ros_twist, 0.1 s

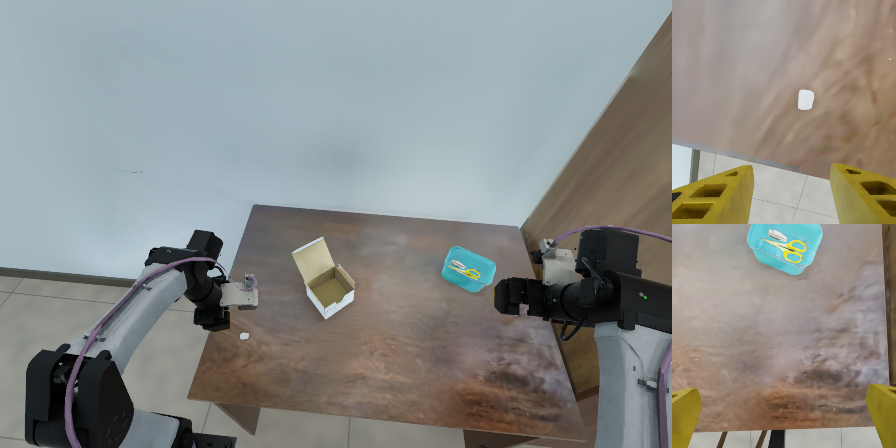R 271 -356 297, 45 0 -89, -3 -100 -2, 94. L 271 269 117, 7 -16 -98, -97 -25 -3, 43. Camera -46 0 864, 64 3 -77, 8 -100 3

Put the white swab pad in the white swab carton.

right_twist: {linear: {x: 0.000, y: 0.000, z: 0.000}, angular: {x: 0.00, y: 0.00, z: 0.00}}
right_gripper: {position: 0.094}
left_twist: {linear: {x: -0.011, y: -0.037, z: -0.162}, angular: {x: 0.04, y: 0.03, z: -0.14}}
left_gripper: {position: 0.040}
